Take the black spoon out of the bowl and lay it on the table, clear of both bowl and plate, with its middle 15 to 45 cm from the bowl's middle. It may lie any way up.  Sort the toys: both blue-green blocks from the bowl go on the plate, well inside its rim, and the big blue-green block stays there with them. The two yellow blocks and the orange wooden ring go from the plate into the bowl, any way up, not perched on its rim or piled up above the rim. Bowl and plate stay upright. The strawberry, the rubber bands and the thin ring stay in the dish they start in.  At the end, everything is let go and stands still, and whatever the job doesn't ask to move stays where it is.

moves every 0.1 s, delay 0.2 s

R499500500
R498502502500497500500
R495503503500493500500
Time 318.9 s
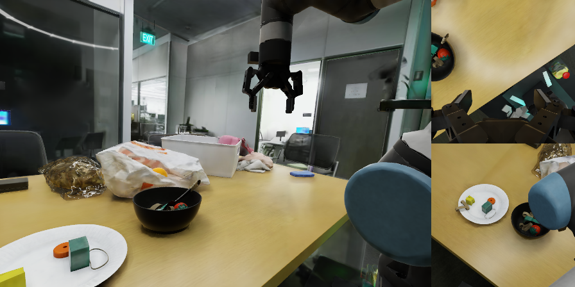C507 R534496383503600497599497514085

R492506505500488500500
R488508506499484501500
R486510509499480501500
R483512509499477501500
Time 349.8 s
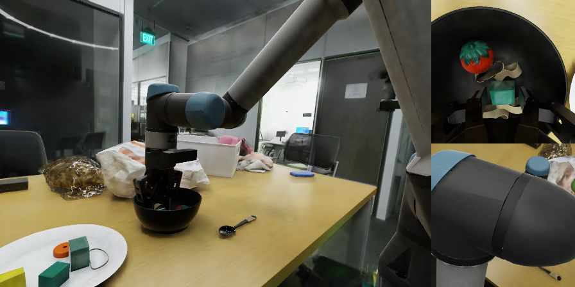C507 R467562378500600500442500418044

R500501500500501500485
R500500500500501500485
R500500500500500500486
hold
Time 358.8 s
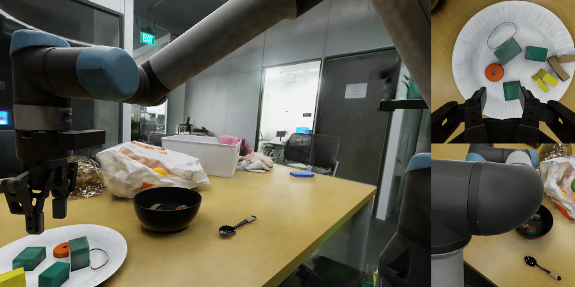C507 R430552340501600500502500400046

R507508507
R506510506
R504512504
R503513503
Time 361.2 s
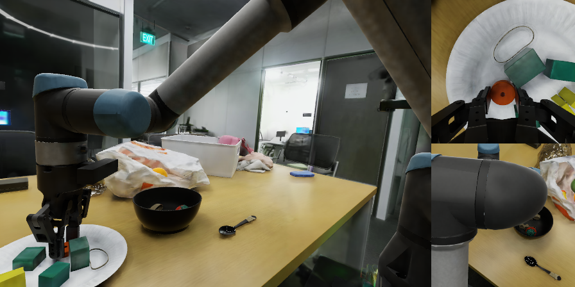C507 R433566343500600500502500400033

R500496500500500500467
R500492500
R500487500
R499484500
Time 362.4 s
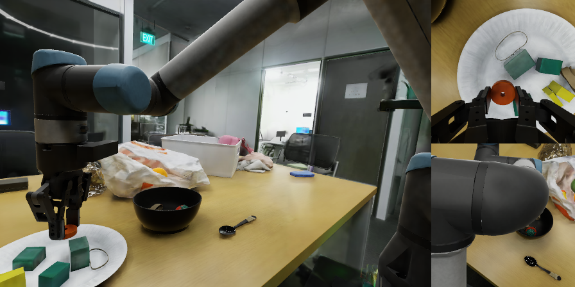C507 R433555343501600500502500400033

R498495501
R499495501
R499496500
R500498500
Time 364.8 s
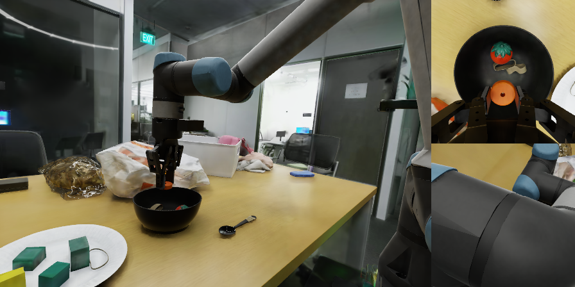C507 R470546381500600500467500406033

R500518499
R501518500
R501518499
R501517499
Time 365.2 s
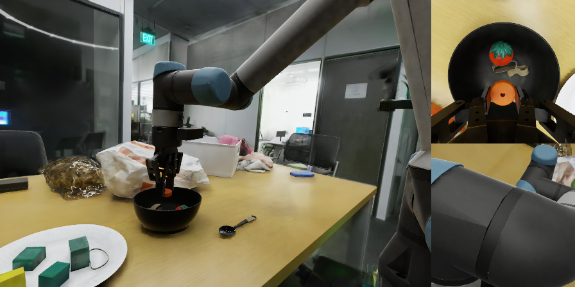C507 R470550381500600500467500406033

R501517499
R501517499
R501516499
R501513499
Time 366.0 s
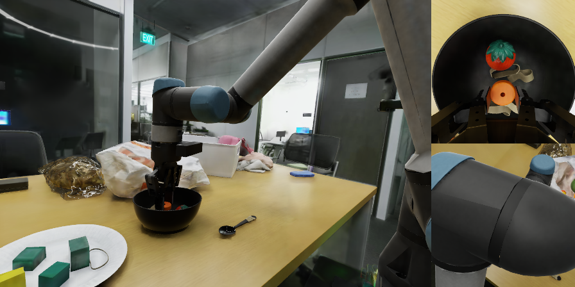C507 R470558381500600500467500406033

R501503499500499500514
R501502499500499500511
R501501500500500500511
R501499500500500500506
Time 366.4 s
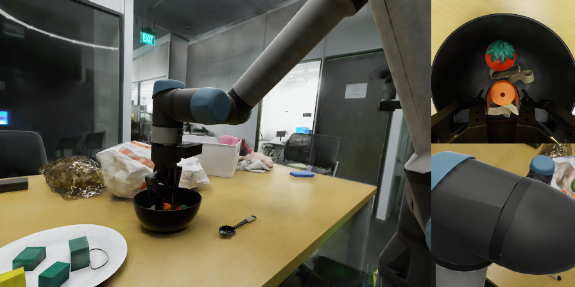C507 R470559381500600500468500405038

R500494500
R500489500
R499485500
R499483501
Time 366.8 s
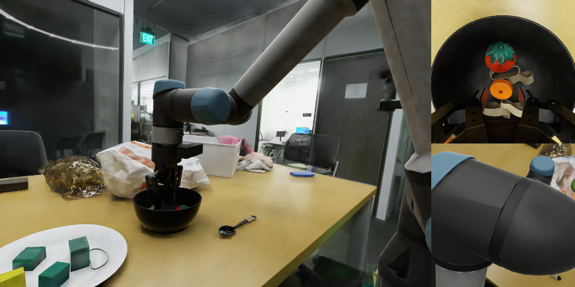C507 R471558380500600500468500405044

R499482501
R499481501
R499481501
R499480501
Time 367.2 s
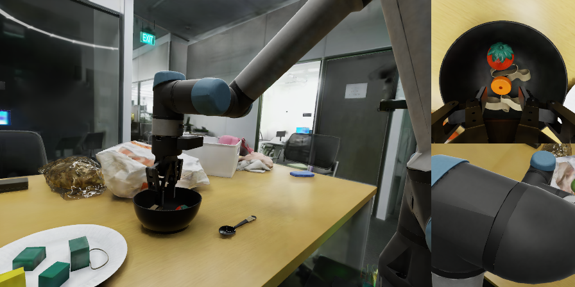C507 R471552380500600500468500405044

R499480501
R499480501
R498487502
R499492501
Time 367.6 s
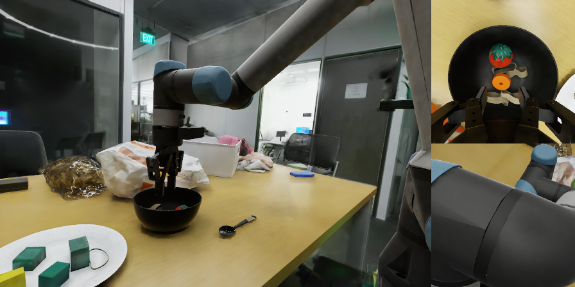C507 R471547380500600500468500405044

R499497501
R499497501
R499498501
R499498501
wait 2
R497499499500501500500
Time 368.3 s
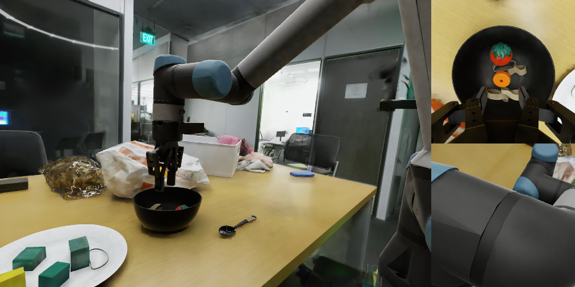C507 R470545380500600500468500405044

R491499494500503500500
R481501486500506500500
R471503476500509500500
R463505468500512500500
R457506460499513499500
R454508453499515499500
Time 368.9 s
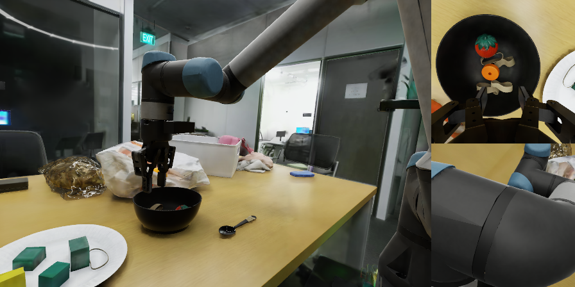C507 R459545372499600500456500410044

R453509446500516499500
R454511441500517500500
R457512437500516500500
R461513436499516500500
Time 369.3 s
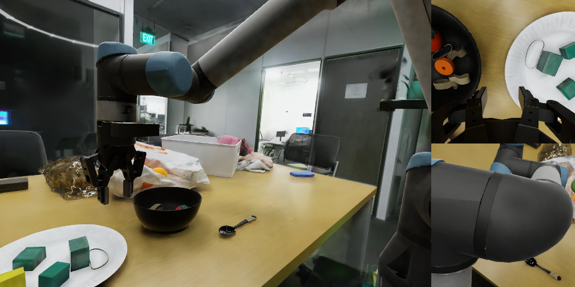C507 R444547355500600500441500419044

R467512437500515499500
R472512443500513499500
R478511450500511499500
R485510462500508500500
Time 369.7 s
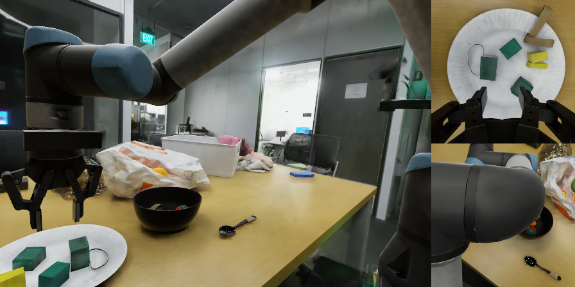C507 R431551333500600500427500432044

R492507475500505499500
R497505489
R499503497
R500503500
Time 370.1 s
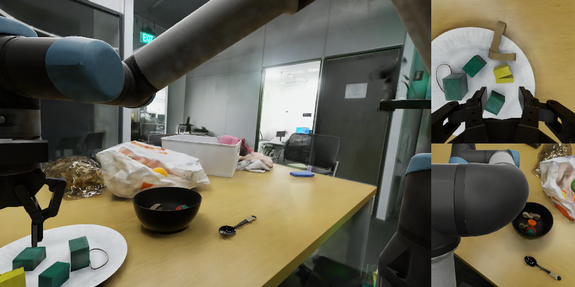C507 R427553322500600500422500437044

R500503499
R500502500
hold
hold
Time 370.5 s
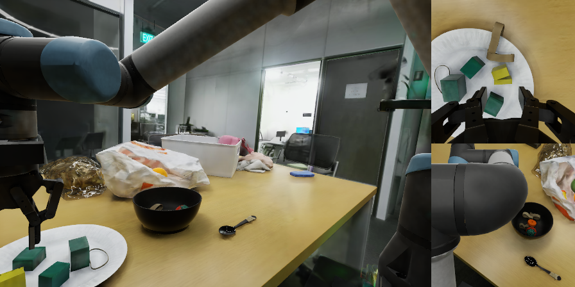C507 R427554322500600500422500437044

hold
R500505500500499500500
R500510500
R500514500500497500500
R500514500
R500514500500497500500
R501514500500497500500
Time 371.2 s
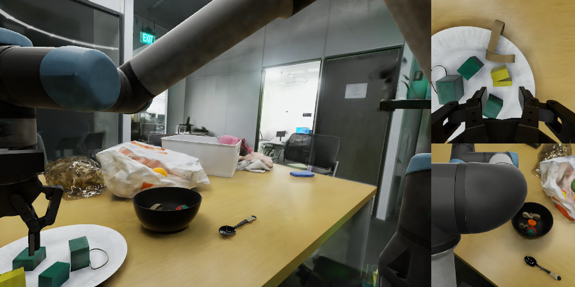C507 R427557322500600500424500435044

R501513500
R501511500
R501508500
R502506500
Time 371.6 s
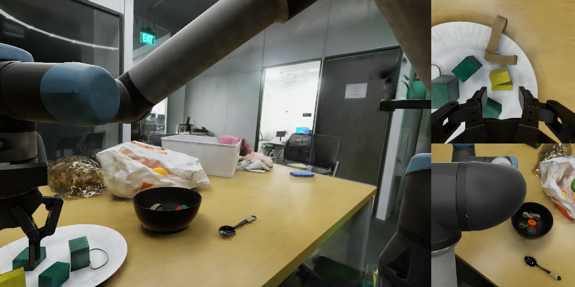C507 R426561322500600500425500433044

R502504500
R501504500
R501503500
R501502500
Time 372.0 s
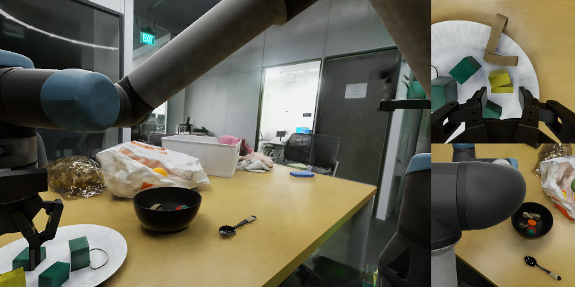C507 R427563322500600500425500433044

hold
hold
R501500500500500500480
R501500500500500500480
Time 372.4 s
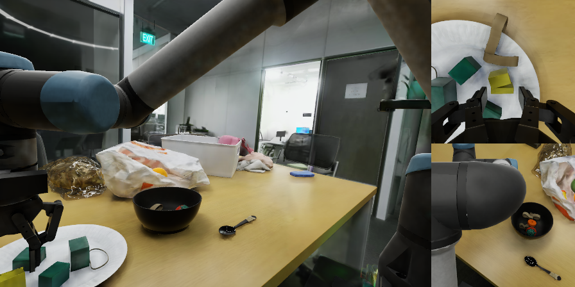C507 R427563322500600500426500433044

R500499500500500500482
hold
R500499500500500500471
R500499500500500500471
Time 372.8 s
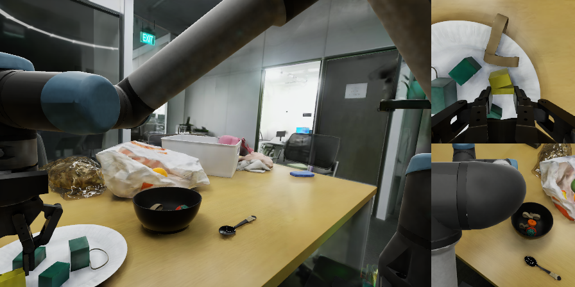C507 R427563322501600500426501433029

R500495500500500500471
R500492500
R500487500
R499485500
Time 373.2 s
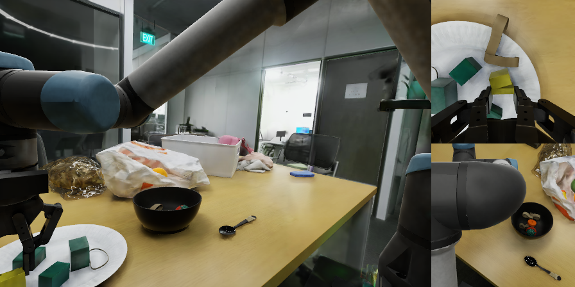C507 R427562322501600500426501433029

R499483500
R498483500
R498482500
R498482500
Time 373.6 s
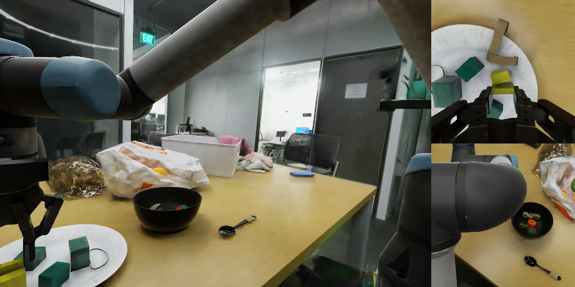C507 R427558322501600500426501433029

R499482500
R499482500
R498487500
R498492500
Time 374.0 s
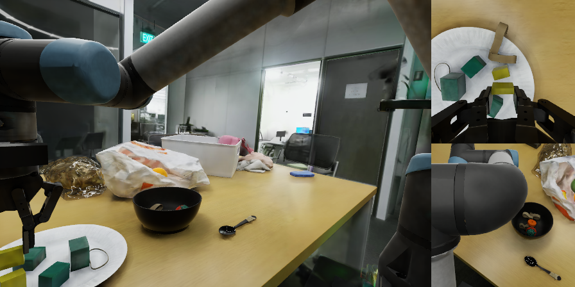C507 R427552322501600500426501433029

R498496500
R499497500
R499497500
hold
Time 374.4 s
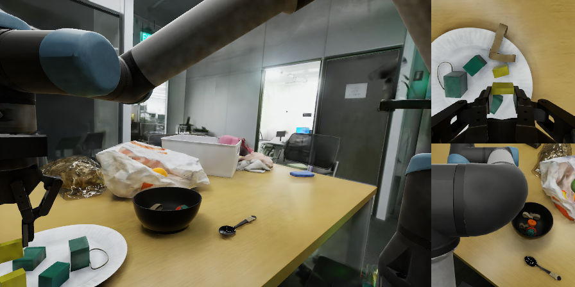C507 R427551322501600500426501433029

hold
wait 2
R504498512500504501490
R516493544500513501490
R535486585500525500490
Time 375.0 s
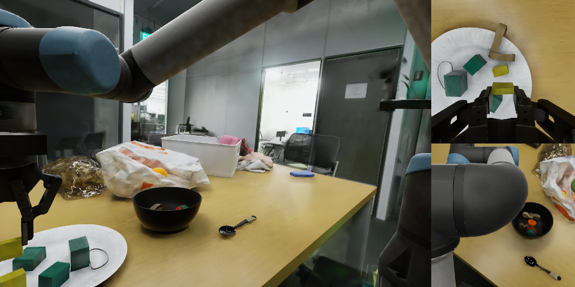C507 R428550325500600500424500435029

R557482616500536500490
R577482626500542500490
R590485619500545500490
R591488599499542500490
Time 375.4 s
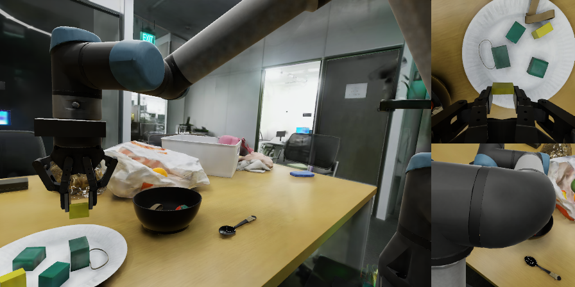C507 R445545359500600500405500468029

R580492573499535500490
R555496544500522500490
R526500518500510500490
R507501504
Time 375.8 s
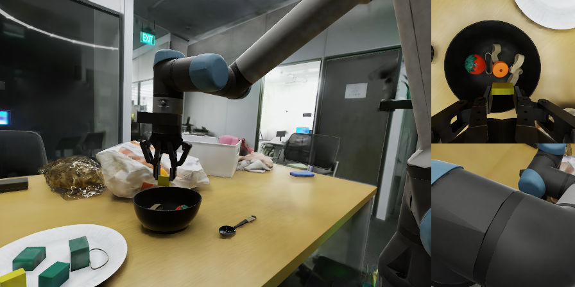C507 R473541389500600500401500512029

hold
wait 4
R500507500
R499512500
R499516499
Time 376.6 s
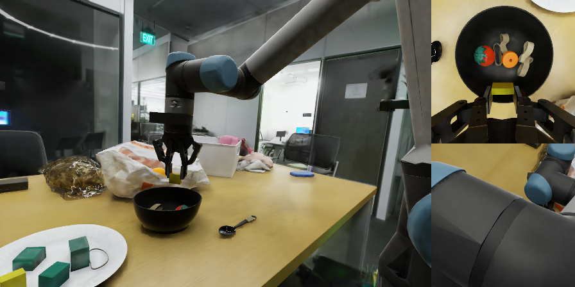C507 R475542390500600500401500514029

R500516499
R500517499
R500517499
R500517499
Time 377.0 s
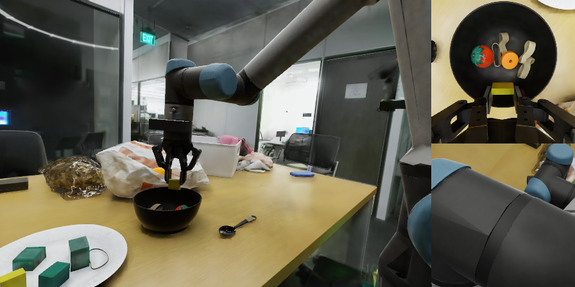C507 R475547390500600500401500514029

R500517499
R500518499
R500518499
R501517498
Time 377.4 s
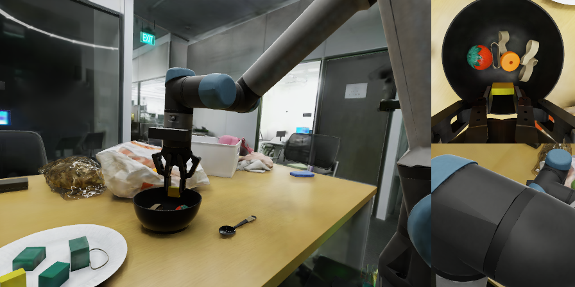C507 R475552390500600500401500514029

R501517498
R501515498
R500513499
R500509499
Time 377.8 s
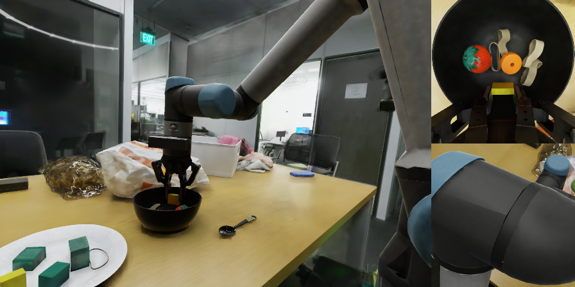C507 R475557390500600500401500514029

R500508499
R500505499
R500504499
R501502499500500499514
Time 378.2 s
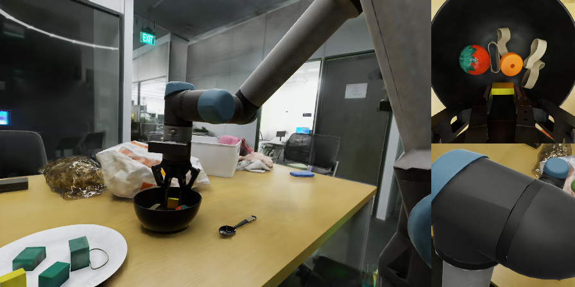C507 R475559390500600500401500514029

R500502499500500499511
R500501499500500500511
R500500499500500500505
R500495499
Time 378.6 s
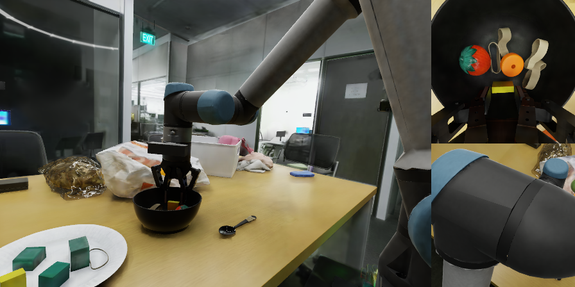C507 R475559390500600500401500514040

R500490500
R499486501
R500484501
R500484501
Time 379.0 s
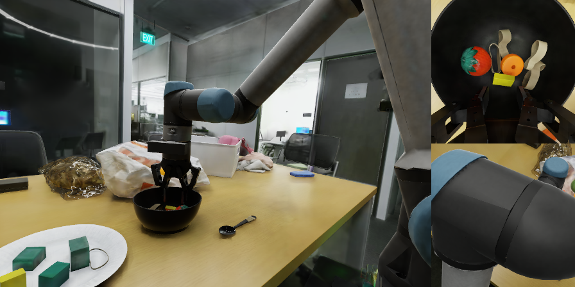C507 R475556390501600500401501514040

R500483501
R499484501
R499483501
R499484501
